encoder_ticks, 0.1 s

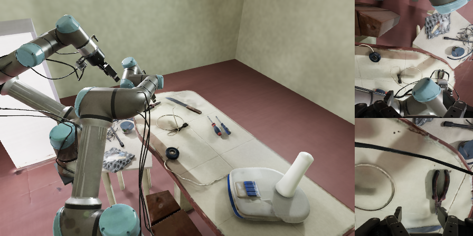R joints 137 -38 54 -124 -107 42, 566 411 116, 41 1 -91, -3 100 0, 66. L joints 45 -144 117 -85 -71 -42, 294 290 402, 48 -1 -88, -1 100 -2, 87. Camera -110 -687 914, 51 62 -60, 78 -63 0
3601,1611,2665,642,833,2531,66,2560,412,3383,1077,1244,1572,87

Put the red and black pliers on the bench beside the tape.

3642,1701,2556,654,814,2545,66,2562,413,3383,1073,1242,1576,87
